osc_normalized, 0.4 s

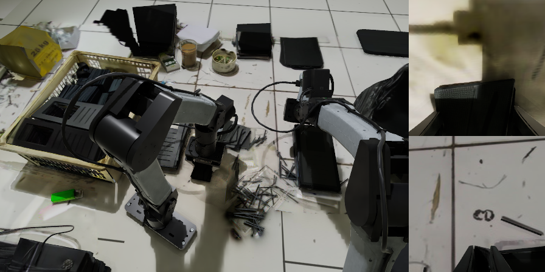R 482 60 88, 58 28 -77, 41 -91 -2, 14. L 200 218 14, -6 -1 -100, 32 -95 -1, 54. Camera -122 6 717, 48 32 -82, 55 -84 0

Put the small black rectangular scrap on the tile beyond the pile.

[0.015, 0.354, -0.068, 0.027, -0.065, 0.355, 0.81, -0.001, -0.001, -0.001, 0.004, 0.003, 0.006, -0.45]
